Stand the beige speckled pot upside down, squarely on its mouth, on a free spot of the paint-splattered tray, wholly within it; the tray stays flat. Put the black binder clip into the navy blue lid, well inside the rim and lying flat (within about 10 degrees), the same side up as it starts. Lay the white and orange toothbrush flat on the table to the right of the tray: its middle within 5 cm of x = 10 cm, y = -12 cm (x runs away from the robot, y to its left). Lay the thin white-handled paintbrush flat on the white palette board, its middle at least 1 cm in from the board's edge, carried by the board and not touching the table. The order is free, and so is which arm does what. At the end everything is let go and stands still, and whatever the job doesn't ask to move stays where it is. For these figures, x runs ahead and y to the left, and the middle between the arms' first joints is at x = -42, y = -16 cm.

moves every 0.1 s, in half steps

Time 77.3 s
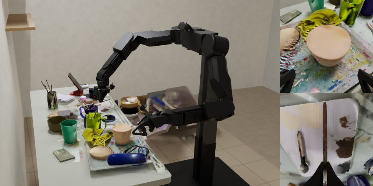C520 R433694741490599489574500433005e479595788 L493683620416550522526502597099e609653622

R484536494503480501496e506552489
R490542489498490496496
R483530497504490500496
R480520496503492501496
R488524499
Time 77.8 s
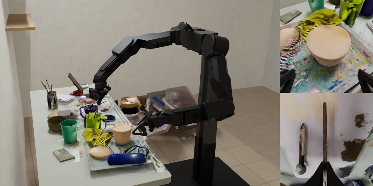C520 R430698740492599487581499441005e479601785 L493683620416550522526502597099e609653622

R499534503e506534493
R507536501e506534495
R511534490
R506522493
R503516492
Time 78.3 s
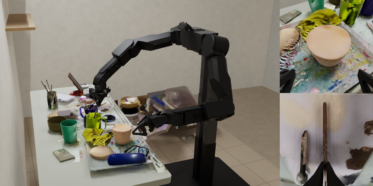C520 R429702741492599489581500441005e480605784 L493683620416550522526502597099e609653622

R506516493
R506516493
R507516492
R509516491
R507512492
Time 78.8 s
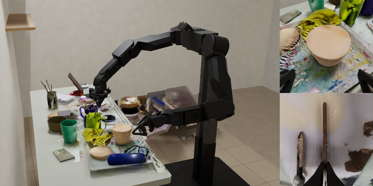C520 R430703740493599489581499442005e480606783 L493683620416550522526502597099e609653622

R503506496
hold
hold
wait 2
R500500500500500500518
R500500500500500500518
